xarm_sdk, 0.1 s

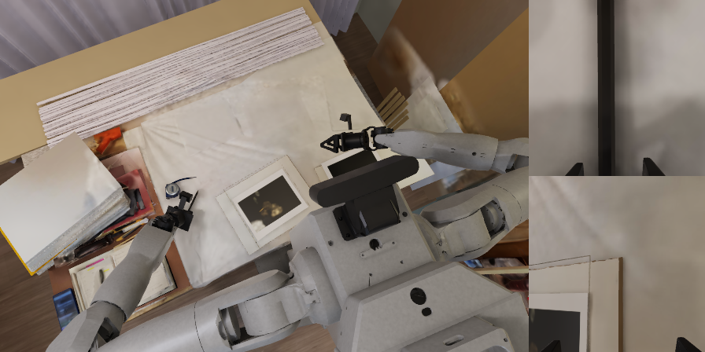R 402 -188 134, 40 68 -61, 14 -71 -70, 53. L 360 416 20, 28 -25 -93, -68 -73 0, 27. Camera 94 198 1228, 24 -10 -97, -36 -93 1
right.set_servo_cartesian([402.4, -188.0, 134.0, -131.3, -22.2, -12.3])
right.set_gripper_position(500)
left.set_servo_cartesian([360.2, 416.3, 20.1, -179.9, -22.0, -42.8])
left.set_gripper_position(258)

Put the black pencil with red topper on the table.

right.set_servo_cartesian([402.4, -188.1, 133.9, -131.3, -22.2, -12.3])
right.set_gripper_position(509)
left.set_servo_cartesian([361.6, 413.5, 15.6, -179.9, -22.1, -42.8])
left.set_gripper_position(0)
